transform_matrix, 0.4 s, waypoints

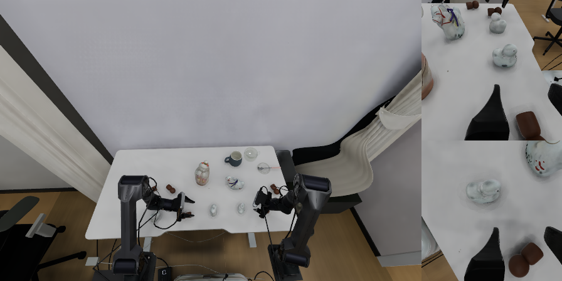R 262 -278 73, 31 34 -89, 86 -50 11, 63. L 252 95 77, -4 -87 -49, -100 3 1, 67. Camera -54 11 1057, 63 -3 -78, -5 -100 1
right matrix: 0.409 0.857 0.314 0.262 0.796 -0.503 0.337 -0.278 0.447 0.113 -0.888 0.073; gripper: 0.063
left matrix: -0.004 -0.999 -0.037 0.252 -0.490 0.034 -0.871 0.095 0.872 0.015 -0.490 0.077; gripper: 0.067

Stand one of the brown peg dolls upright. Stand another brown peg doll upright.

right matrix: 0.757 0.628 0.182 0.269 0.640 -0.768 -0.008 -0.308 0.135 0.123 -0.983 0.076; gripper: 0.062
left matrix: 0.022 -0.999 0.032 0.240 -0.586 -0.039 -0.810 0.156 0.810 -0.001 -0.586 0.081; gripper: 0.066
